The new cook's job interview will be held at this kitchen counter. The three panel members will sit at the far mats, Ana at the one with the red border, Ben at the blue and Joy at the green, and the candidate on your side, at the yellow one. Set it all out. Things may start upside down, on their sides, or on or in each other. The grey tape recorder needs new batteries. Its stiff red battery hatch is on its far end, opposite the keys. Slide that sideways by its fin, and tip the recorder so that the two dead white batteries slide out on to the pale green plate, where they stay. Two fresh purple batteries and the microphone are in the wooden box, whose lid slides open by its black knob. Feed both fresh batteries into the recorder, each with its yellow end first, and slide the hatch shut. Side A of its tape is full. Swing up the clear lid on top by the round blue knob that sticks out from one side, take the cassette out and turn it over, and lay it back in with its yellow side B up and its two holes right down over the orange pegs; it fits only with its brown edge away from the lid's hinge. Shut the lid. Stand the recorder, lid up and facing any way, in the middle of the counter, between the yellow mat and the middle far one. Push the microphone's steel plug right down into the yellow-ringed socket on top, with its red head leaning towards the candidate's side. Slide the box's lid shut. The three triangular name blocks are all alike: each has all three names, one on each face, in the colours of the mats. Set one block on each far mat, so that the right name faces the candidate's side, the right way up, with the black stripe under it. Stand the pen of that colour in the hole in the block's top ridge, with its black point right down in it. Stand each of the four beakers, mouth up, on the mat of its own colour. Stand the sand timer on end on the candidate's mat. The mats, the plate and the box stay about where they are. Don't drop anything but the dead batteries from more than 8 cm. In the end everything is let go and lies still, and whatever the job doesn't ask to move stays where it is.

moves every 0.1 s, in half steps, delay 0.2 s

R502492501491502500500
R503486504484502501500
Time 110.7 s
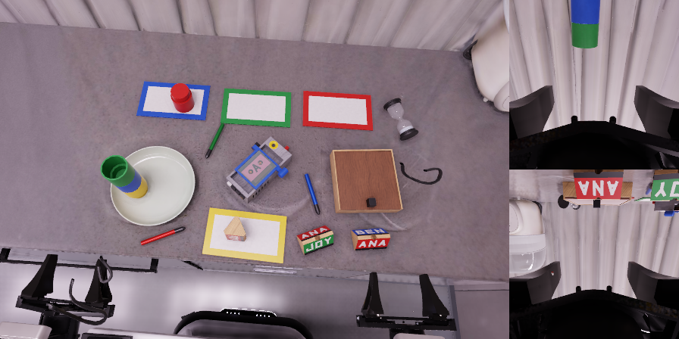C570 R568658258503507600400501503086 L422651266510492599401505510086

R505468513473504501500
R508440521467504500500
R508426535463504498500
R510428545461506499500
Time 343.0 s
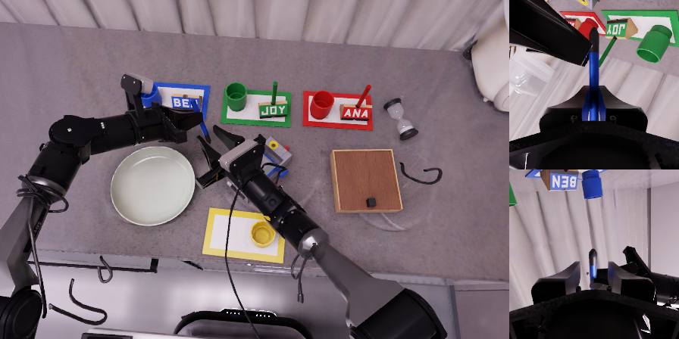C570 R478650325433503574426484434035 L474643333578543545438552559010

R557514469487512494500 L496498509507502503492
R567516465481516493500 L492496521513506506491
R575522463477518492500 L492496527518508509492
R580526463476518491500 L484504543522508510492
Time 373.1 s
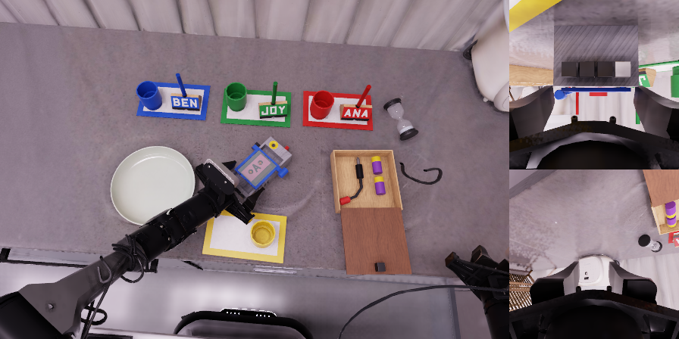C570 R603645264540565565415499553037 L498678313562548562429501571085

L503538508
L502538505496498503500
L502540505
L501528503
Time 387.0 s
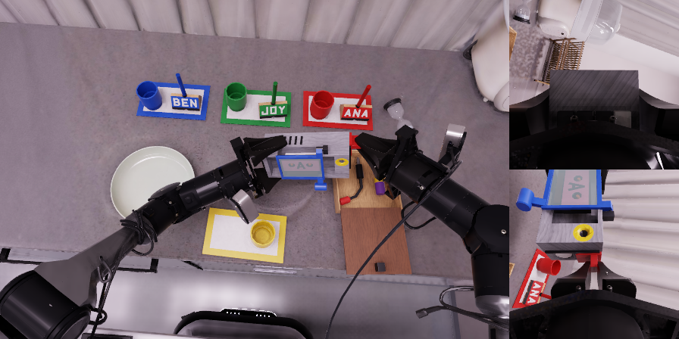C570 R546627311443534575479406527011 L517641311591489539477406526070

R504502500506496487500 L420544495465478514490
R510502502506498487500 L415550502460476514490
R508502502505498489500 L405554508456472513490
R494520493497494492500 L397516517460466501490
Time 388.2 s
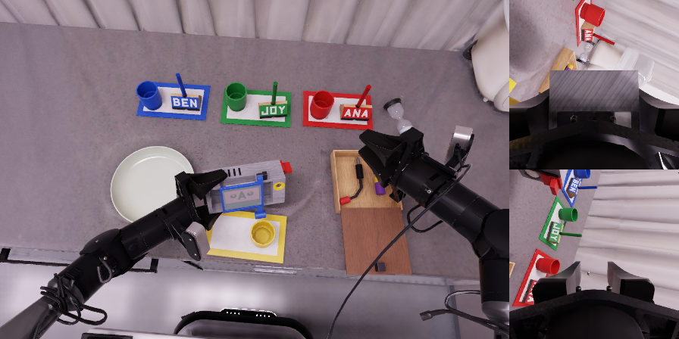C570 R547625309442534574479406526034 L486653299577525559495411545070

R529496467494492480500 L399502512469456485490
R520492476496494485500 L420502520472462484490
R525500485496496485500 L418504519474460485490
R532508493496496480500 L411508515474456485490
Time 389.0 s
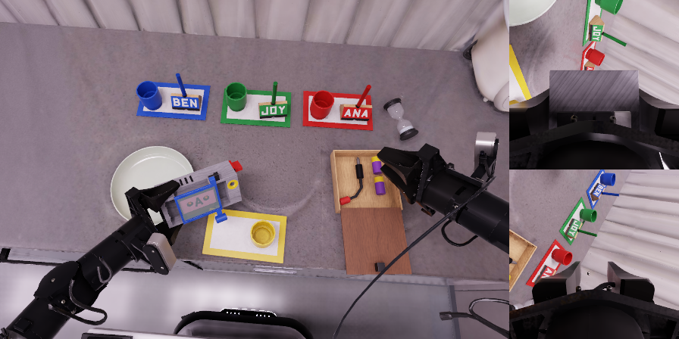C570 R555624301445548568457413526034 L464654294558534574487415550070

R537550511489494473500 L392526509476442484490
R536554513488494470500 L389528505477440483490
R532552513489494473500 L396528504480444486490
R530556512490492471500 L394528500480442486490
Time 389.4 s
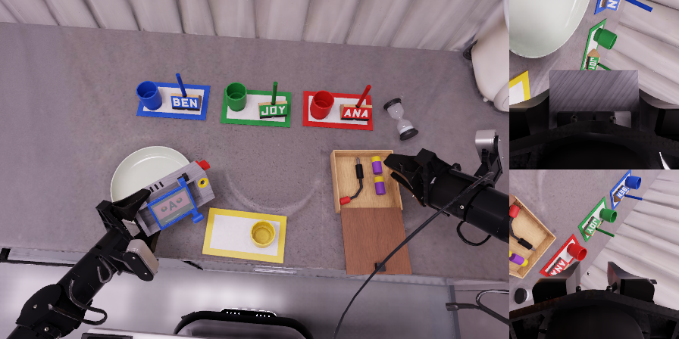C570 R560630300450559563442423527034 L451657290543537582478416550070

R529560514488490470500 L390530499481440484490
R523552513489492473500 L402526500484446483490
R524558514488490470500 L409526501484448483490
R529566514486488465500 L414524499485450484490
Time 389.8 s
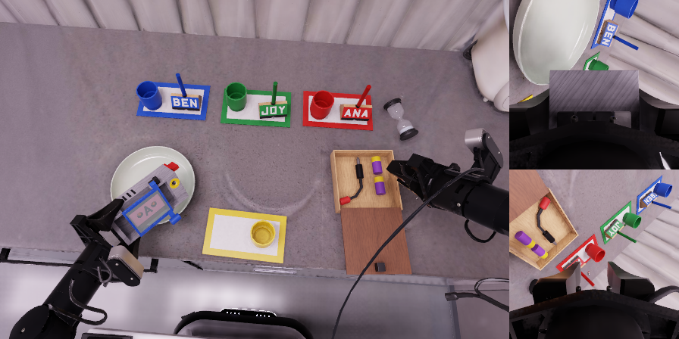C570 R565638301457570557429435527034 L438659287526539588470417546070

R534572516486486460500 L428518501485460489490
R536576517485486457500 L442514506485468495490
R538576518486486456500 L457508511483478503490
R539574521487486454500 L466504515480482504490
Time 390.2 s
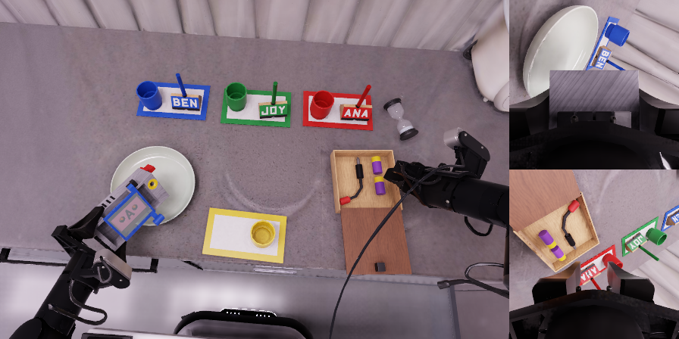C570 R568647301466582547417451525034 L430661284515541590464417543070

R539572521487486454500 L471492519479488508490
R539572521487484452500 L477486520477492511490
R537570520487484452500 L482480525474498517490
R535570519487482452500 L485476531471500519490
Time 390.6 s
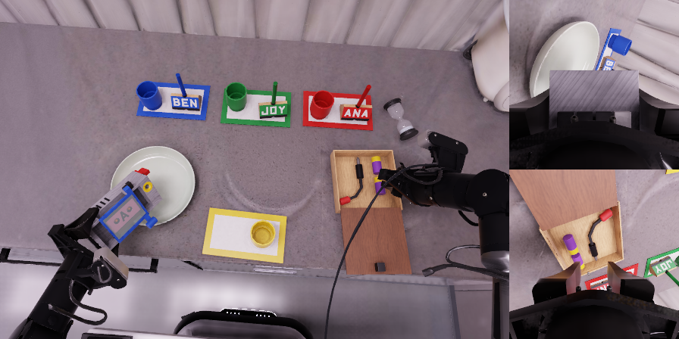C570 R572659302480592535406472520034 L427661284510547588473417548070

R532570517487482454500 L489470537471504519490
R530572516486484456500 L492470540471506519490
R524564514487486463500 L493472543470506521490
R521556512488488465500 L494472546471508519490
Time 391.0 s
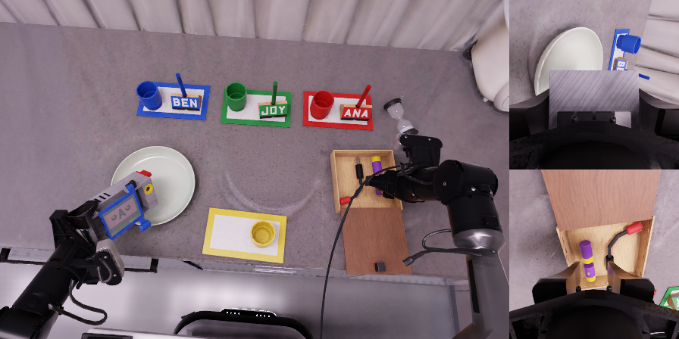C570 R574669304497597526401494509034 L427656285509559580495420559070

R515542510492490474500 L496476547471508519490
R514530509494494480500 L498480546469508519490
R514518507499496484500 L496486545468508520490
R517510506500498487500 L496492545466510519490
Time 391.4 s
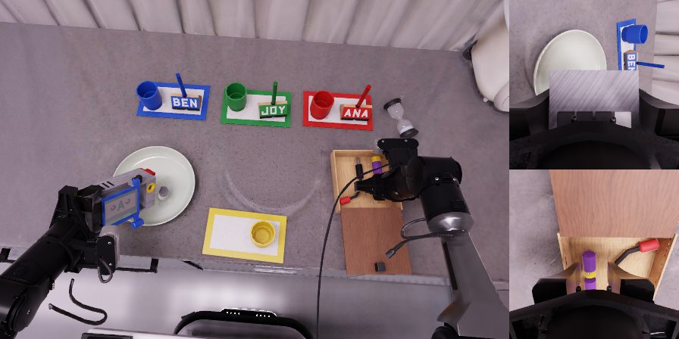C570 R574678305506598518400506501034 L428649290508569572519428567070

R520504505502500487500 L500496542468510516490
R520502505503500488500 L500502538470506512490
R518500504503500488500 L498506532474500508490
R518500504503500488500 L495510529477494502490
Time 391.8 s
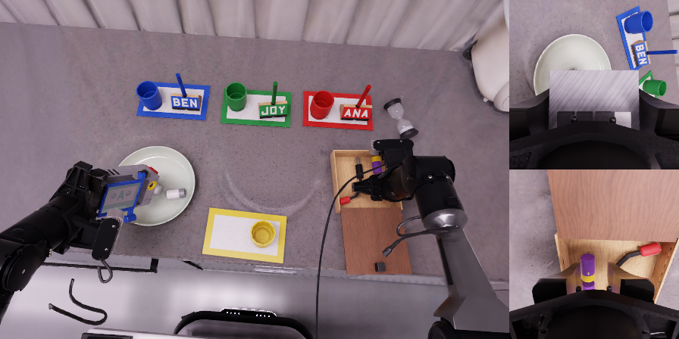C570 R574679305507598517400507500034 L429644295506578563541441569070

R516502503502500490500 L494514526479492499490
R511502501502500492500 L493514523481490498490
R506500501 L492516521482488496490
L491516520482484496490
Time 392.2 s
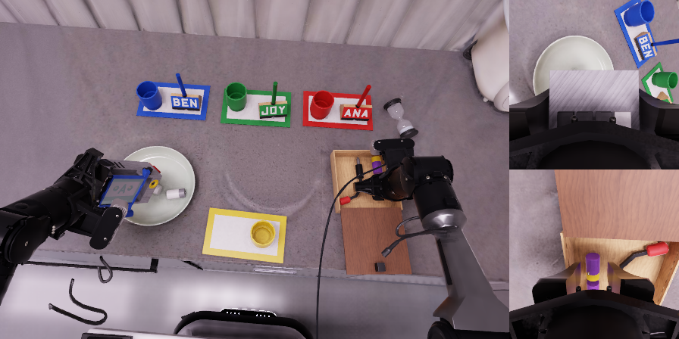C570 R576679305511598518401511500034 L431643299505582557552449568070

L492516523483484494490
L490518517486482493490
L488518512486480491490
L486518507486478491490
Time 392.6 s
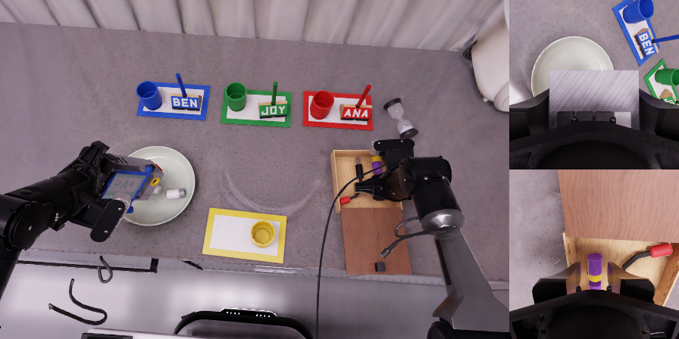C570 R576680305513598518401513500034 L432642302505583555556452568070

L486518507486478491490
L486518507486478491490
L486518507487478490490
L488514503491480491490
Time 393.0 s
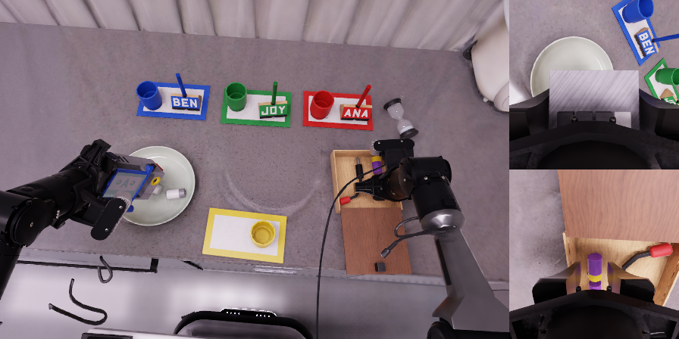C570 R576680305513598518401513500034 L432643302505584554556453568070

L490508502494484493490
L496504500496490494490
L496502500499494497490
L498500499
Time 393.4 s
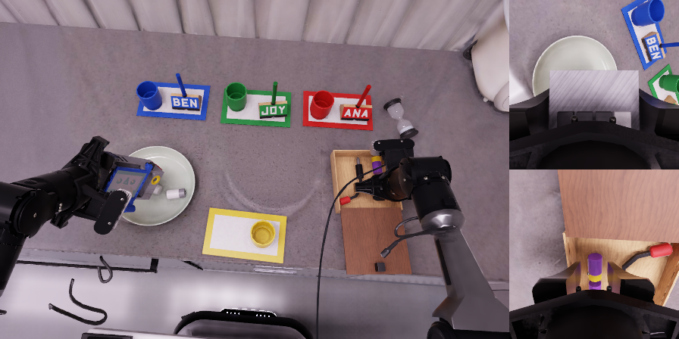C570 R576680305513598518401513500034 L431645303504586551550454574070

hold
hold
hold
R503508504
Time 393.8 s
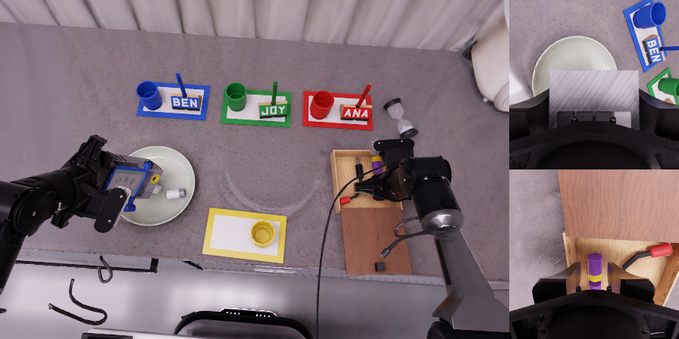C570 R576680305513598518401513500034 L430645303504586551548454575070

R506516510504500502500
R506524510
R505532509
R506536507
R506538505497500501500
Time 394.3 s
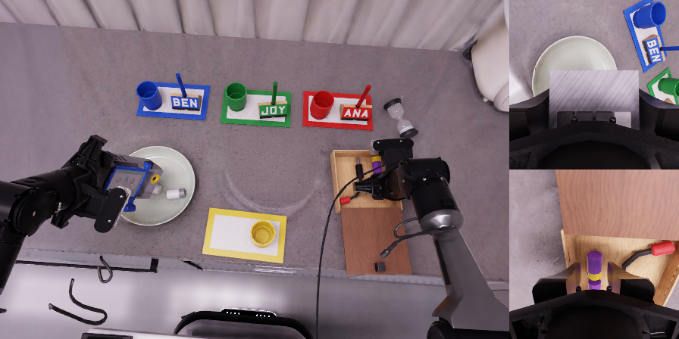C570 R576681307513597520401513500034 L430645303504586551547454575070

R506536501496500500500
R505534498494500499500
R506524496
R505516498
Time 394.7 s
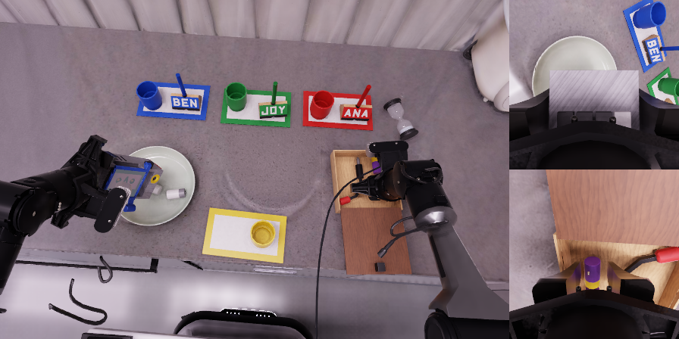C570 R576686307512597520401513499034 L430645303504586551547454575070

R504510497
R504506497
R504506497
R504506497
R504506497497500501466
R503504499499502502466
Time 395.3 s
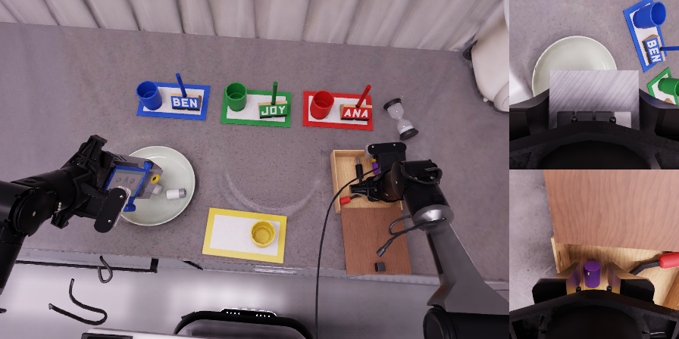C570 R577688307513597518401513499034 L430645303504586551547454575070

R503502499499502502479
R503502499499502502479
R503502499499500502479
R502490492496500500490
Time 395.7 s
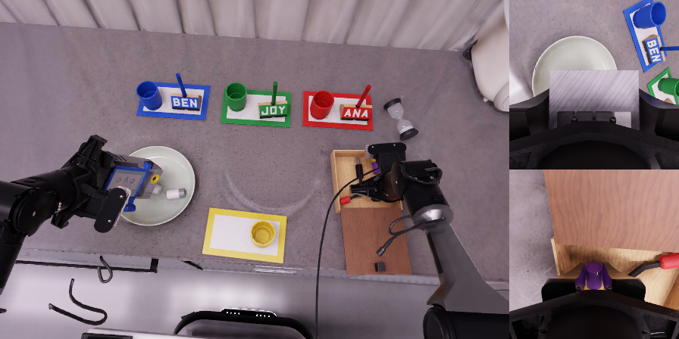C570 R577688307513598518401513499021 L430645303504586551548454575070

R501480485493500501490
R499464488494500499490
R499448497498500499490
R497446507504498500490
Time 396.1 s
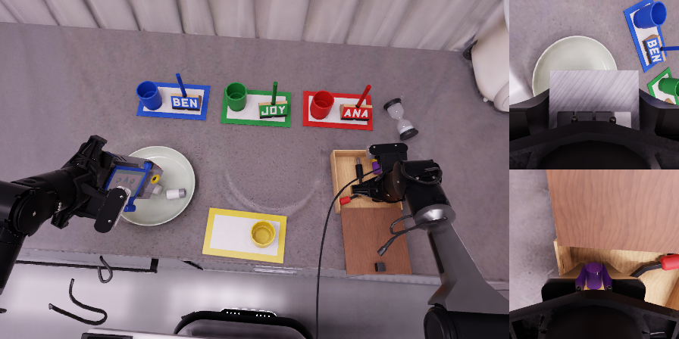C570 R577688306512598516401513500021 L430645303504586551548454575070

R495448511509498500490
R495460506508498502490
R496468505506498501490
R496474503
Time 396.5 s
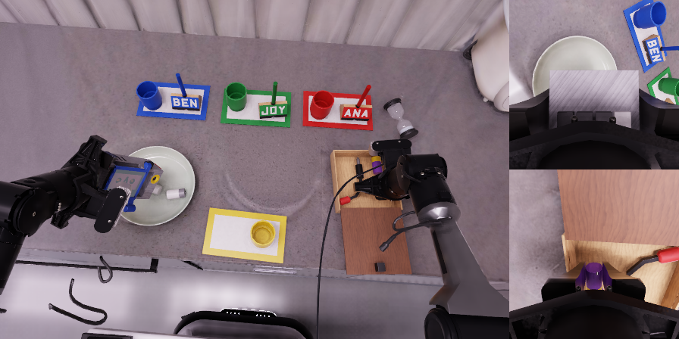C570 R578683306513598515401513500021 L430645303504586551548454575070

R496474503
R496474503
R496474503
R496478503
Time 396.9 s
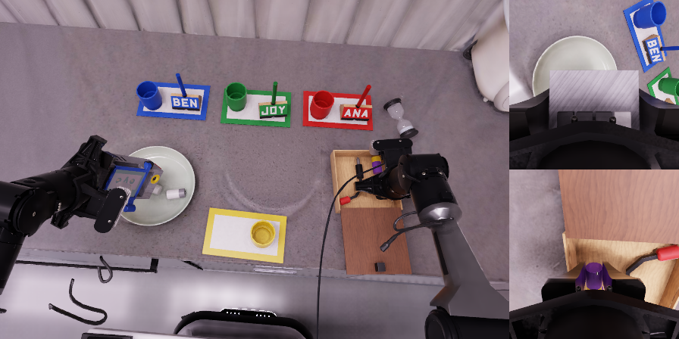C570 R578683306512598516401513500021 L430645303504586551548454575070

R496488503
R497496501
hold
hold
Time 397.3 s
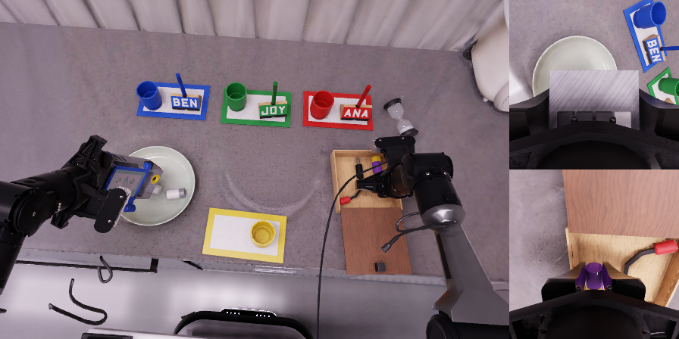C570 R577680307512598517401513499021 L430645303504586551548454575070

R500488500503492495490 L515492510507496490490
R504476502502484490490 L531486519515492483490
R503456504508476484490 L555476528524490472490
R506440507510468478490 L579468533531490464490
R504452506509474480490 L567470527524492469490
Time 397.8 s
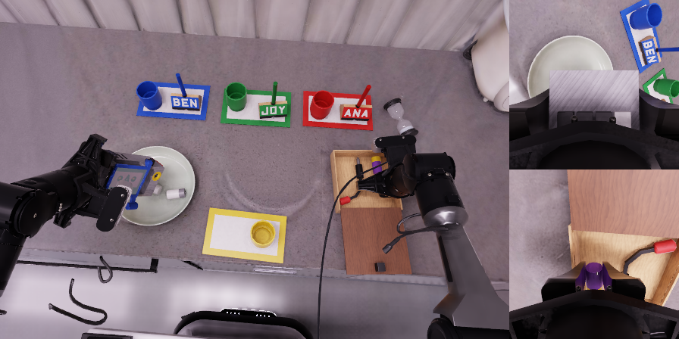C570 R578677307513597519401514496021 L432644304505584554544450574070

R503446508512474479490 L570468524524494467490
R505442509513472477490 L577464523527494466490
R504448511511474481490 L571466523526496468490
R505442513514472480490 L577460525528496465490
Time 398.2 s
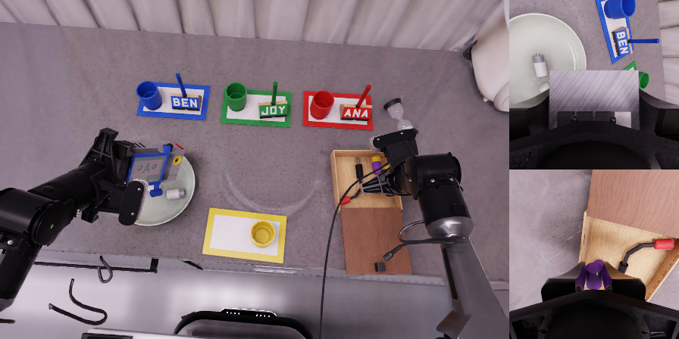C570 R578669308518594527405524482021 L442642307514576563533436569070

R503438512516470476490 L578454526531498464490
R503444512515474478490 L571454523529498467490
R503438517516474476490 L576450523529500463490
R503432521518472475490 L582448523530502461490
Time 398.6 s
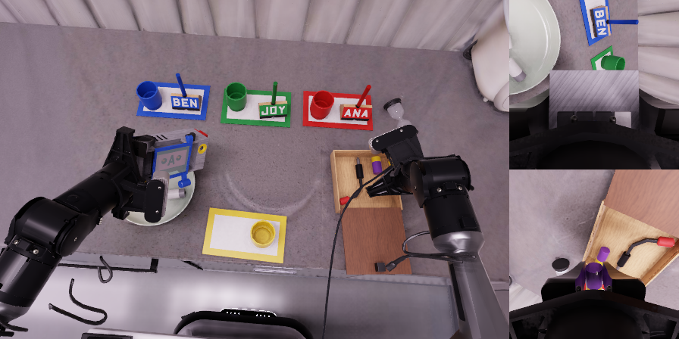C570 R578659308522591536411534470021 L454640310524566571521425563070

R503440521515474478490 L576450523528502465490
R503436521517472477490 L582448523527506462490
R502430523519470474490 L586448523529508458490
R500438522517474477490 L576450521527510462490
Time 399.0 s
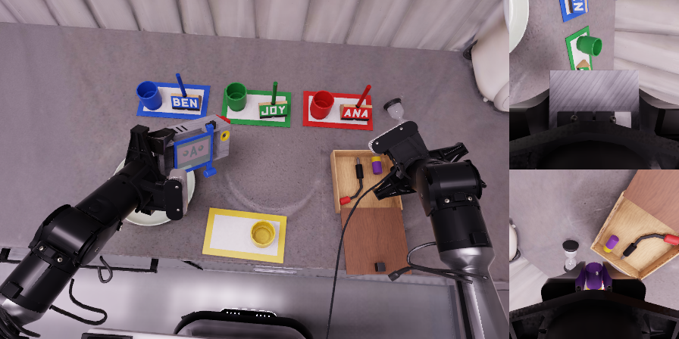C570 R577650309525586545419544460021 L464636312533554577508417555070

R499428526521470475490 L582444519527512457490
R499420530523468471490 L588436520529516454490
R500434529521474475490 L575438515523514460490
R496424531522472473490 L577432514525516457490
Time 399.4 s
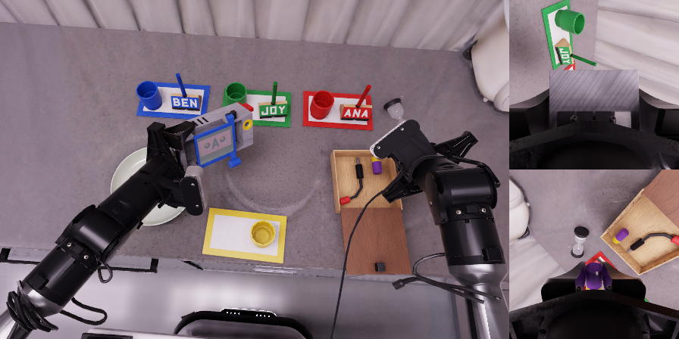C570 R577641309526581553431554452021 L475634315543542580496412548070

R495416533525468470490 L579426515526516450490
R491402538528464465490 L590416516528520440490
R490396540530462461490 L592408515528524436490
R487394542529464458490 L594402511530528437490
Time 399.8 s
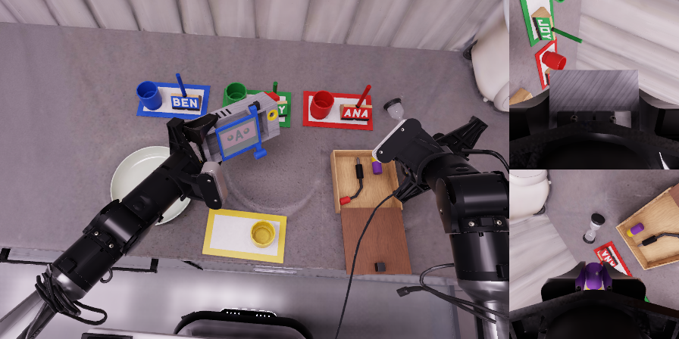C570 R577631311526573563446565446021 L486633318553528580484411543070

R483396545527464457490 L592396506530532437490
R477398549528464456490 L587392504528534436490
R473400552528464456490 L581388501527538438490
R469406556526466455490 L575386500526540440490
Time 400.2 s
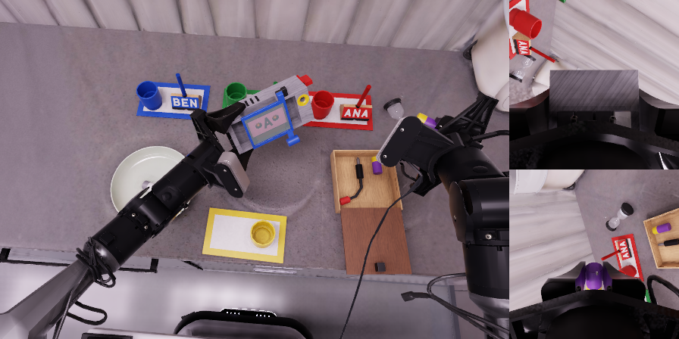C570 R575616314525562574471578445021 L500630323566508575467414539070

R465410559526466455490 L567384499525540439490
R459418563527468453490 L555386500523540442490
R457426562526468455490 L544388501521536446490
R466444553523476466490 L523394493519528456490
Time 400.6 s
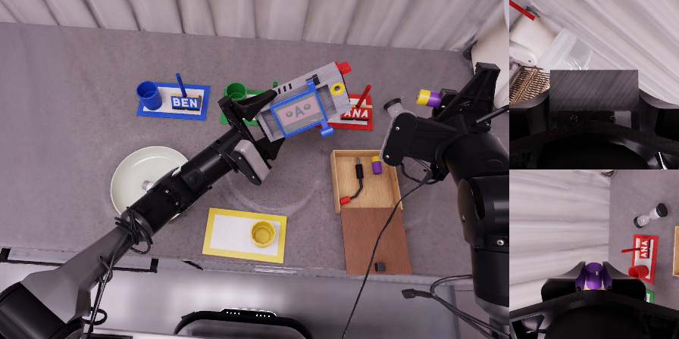C570 R570603318522550584499586449021 L515626327578488561455421542070

R466452548521480470490 L511400490516522461490
R464458547521482475490 L503402488514518465490
R463458546521482475490 L501402489514516465490
R467460542521482479490 L495404487514512467490
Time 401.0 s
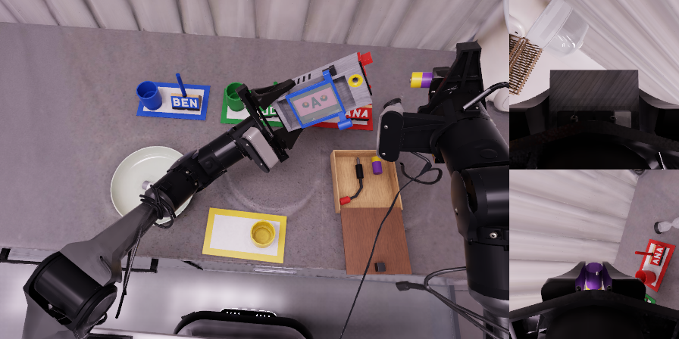C570 R566597322518543589520587454021 L523625331583476550451426546070

R469466538520484481490 L490406484512510470490
R470470535519486483490 L486406482513508473490
R469472534518486486490 L484404483512506475490
R470476535518488486490 L484404483512506475490
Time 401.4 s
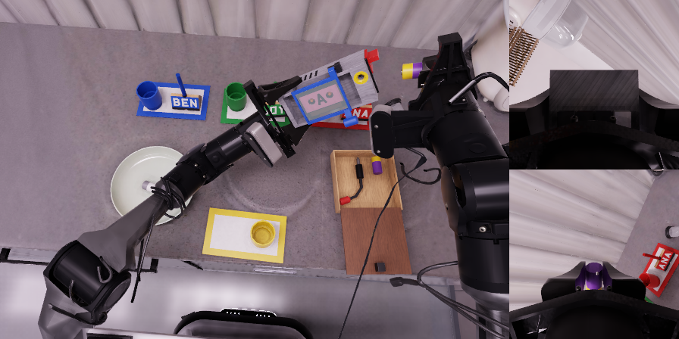C570 R562595324515538591531586459021 L526626333584472546449428548070

R476478533517490488490 L482404482512504475490
R476480528516490490490 L479402479512504475490
R476482526514490489490 L478402476512504475490
R479484525513492491490 L476398475512504475490
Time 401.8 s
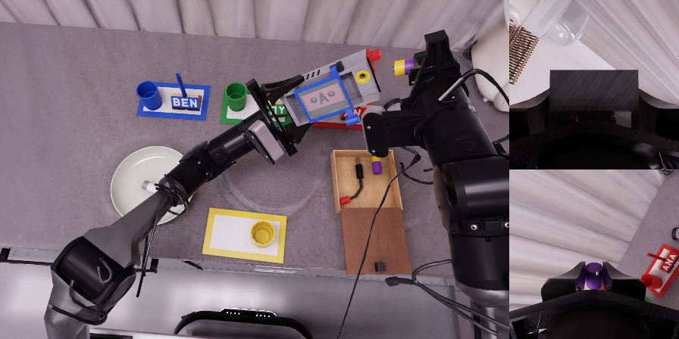C570 R559594326513536592536585461021 L527627334584471545449429548070

R484484525514494493490 L476396475512504475490
R485484526513494495490 L476396475512502475490
R488486525513494495490 L477408478510502478490
R488486525513494495490 L481430484508502484490
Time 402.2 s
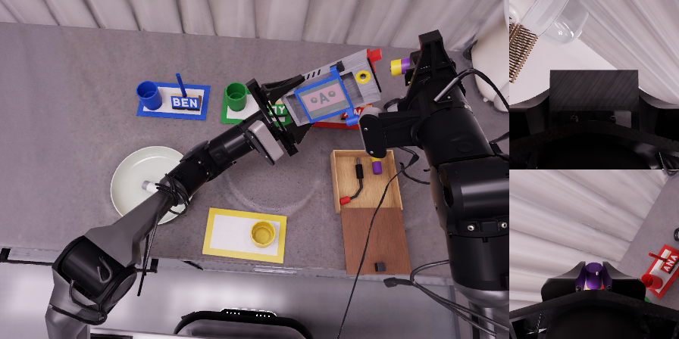C570 R558594326512536593539584462021 L527625333584469544448429548070

R485486526513494495490 L488462492504500491490
R488486521512496497490 L497496501
R493488514510498498490 L503516508
R494490508507498499490 L505520509496498505490
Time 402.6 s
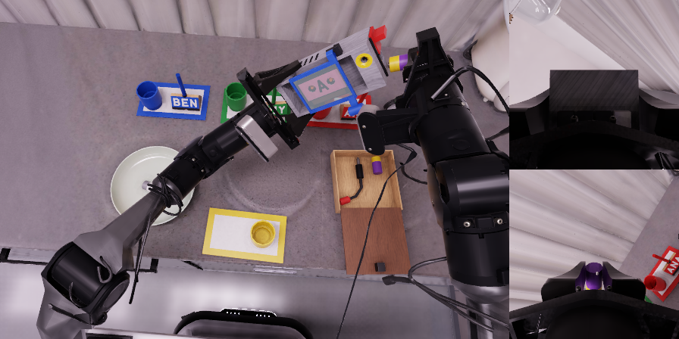C570 R557594328512533594541584465021 L524612330581458541442432545070

R496492503 L504520506497498505490
R498496499 L504518506497498505490
L504518506
L505514504
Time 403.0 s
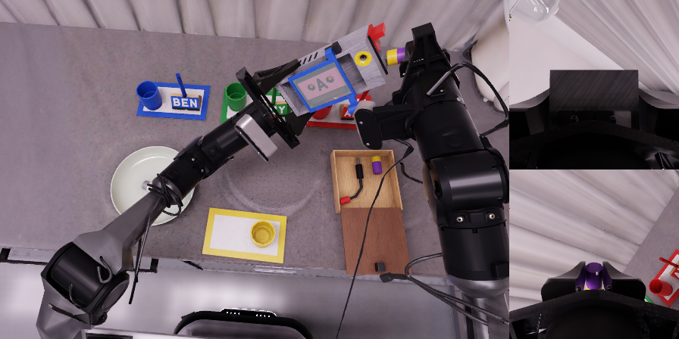C570 R557593329511530595542585468021 L524612331580457541441433545070

L504510502
R501496498 L502506501
hold
hold
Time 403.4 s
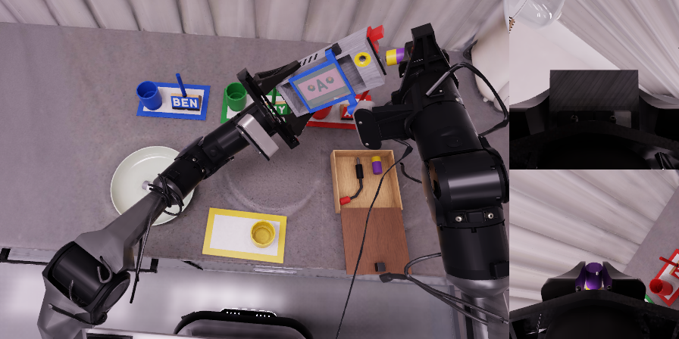C570 R556593329511530595542585468021 L524614332581459543442432545070

hold
hold
hold
L499496497
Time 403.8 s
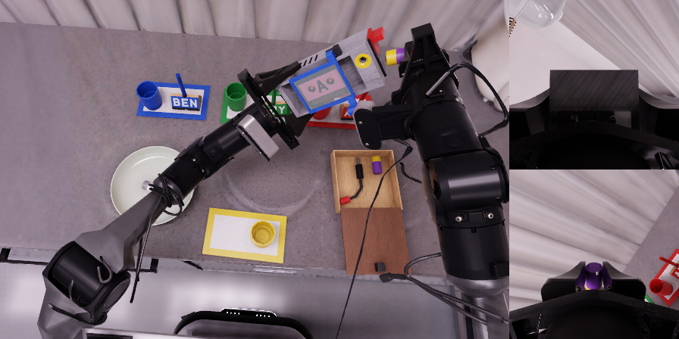C570 R556593329511530595542585468021 L524614332581460543442432545070

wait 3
R495502502499498502490
R490504506
R490506506
R488508506
R488510506
R490512506
R495514506
R497518505
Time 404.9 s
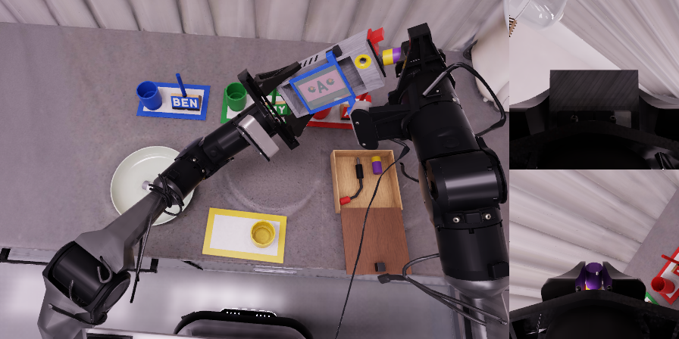C570 R555593329510530595542585469021 L524614332581460543443432545070

R498520504
R499520502
R500512500
R499506497
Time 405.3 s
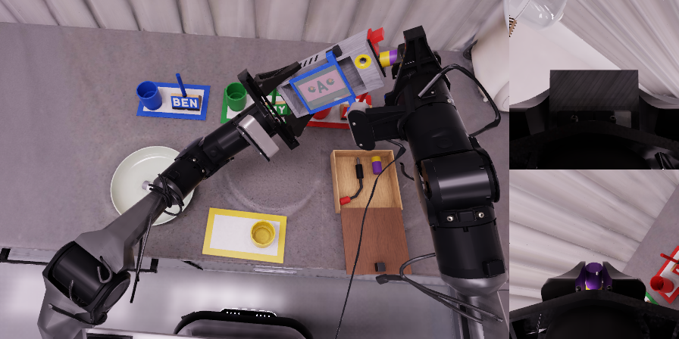C570 R555595330510530595542585468021 L524614332581460543443432545070

R495504497 L500496500
R492504498 L500496500
R492504498 L500496500
R496504498 L500496500
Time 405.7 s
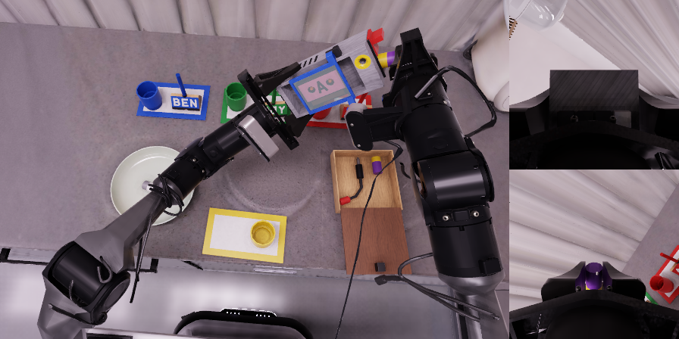C570 R554595330510530595542585469021 L524615332581460543443432545070

R498506499
R498506499
R498506499
R498506499
